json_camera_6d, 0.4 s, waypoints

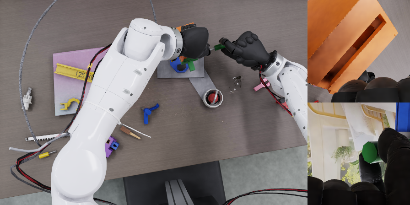R 218 -182 1032, -89 8 44, 30 84 45, 12, tips 16 -130 191, 16 -156 187, -3 -123 118, 10 -123 107, 23 -120 99. L 106 -173 934, -4 -7 100, 95 -32 2, 51, tips -35 109 200, -30 173 200, -27 122 116, -12 121 111, 6 120 104. Camera 1167, 0 -8 -100
{"right": {"position": [0.218, -0.182, 1.032], "rotation": [0.330, -0.536, 0.777, 0.301, 0.840, 0.452], "gripper": 0.012, "thumb": [0.016, -0.130, 0.191], "index": [0.016, -0.156, 0.187], "middle": [-0.003, -0.123, 0.118], "ring": [0.010, -0.123, 0.107], "little": [0.023, -0.120, 0.099]}, "left": {"position": [0.106, -0.173, 0.934], "rotation": [-0.314, -0.947, -0.076, 0.949, -0.316, 0.022], "gripper": 0.051, "thumb": [-0.035, 0.109, 0.200], "index": [-0.030, 0.173, 0.200], "middle": [-0.027, 0.122, 0.116], "ring": [-0.012, 0.121, 0.111], "little": [0.006, 0.120, 0.104]}}

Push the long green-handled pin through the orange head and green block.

{"right": {"position": [0.209, -0.179, 1.031], "rotation": [0.329, -0.537, 0.777, 0.302, 0.839, 0.452], "gripper": 0.000, "thumb": [0.016, -0.130, 0.191], "index": [0.016, -0.156, 0.187], "middle": [-0.003, -0.123, 0.118], "ring": [0.010, -0.123, 0.107], "little": [0.024, -0.120, 0.099]}, "left": {"position": [0.106, -0.173, 0.934], "rotation": [-0.313, -0.946, -0.077, 0.949, -0.316, 0.022], "gripper": 0.010, "thumb": [-0.035, 0.109, 0.200], "index": [-0.030, 0.173, 0.200], "middle": [-0.027, 0.122, 0.116], "ring": [-0.012, 0.121, 0.111], "little": [0.006, 0.120, 0.104]}}
